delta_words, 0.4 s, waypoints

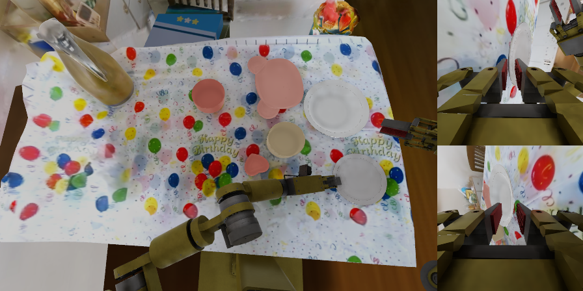R 443 551 185, -69 53 50, 43 85 -31, 25. L 294 599 37, 86 50 10, 50 -87 5, 12. Camera 621, -6 97 24, 100 7 0

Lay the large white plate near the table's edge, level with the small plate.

R left 17 down 22 away 13 tipaway 0 close 1 L left 28 up 21 near 3 tipaway 0 open 2
